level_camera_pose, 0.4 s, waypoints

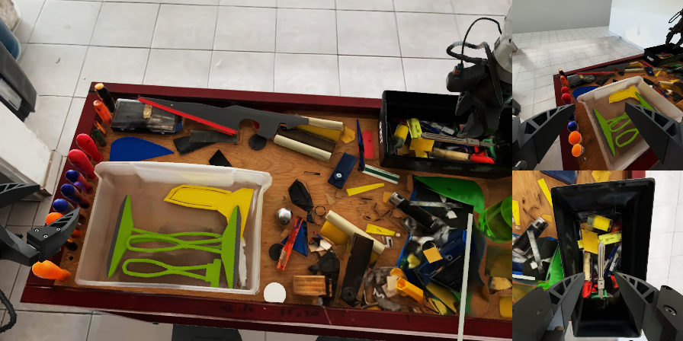R 411 623 401, 0 100 0, 15 0 99, 50. L -305 523 195, 40 60 69, 87 -3 -48, 90. Camera 745, 0 90 43, 100 0 0
R603656350500600500515500599050 L424631299540560569587497452090

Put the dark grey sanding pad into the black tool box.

R584656359503600504482496598050
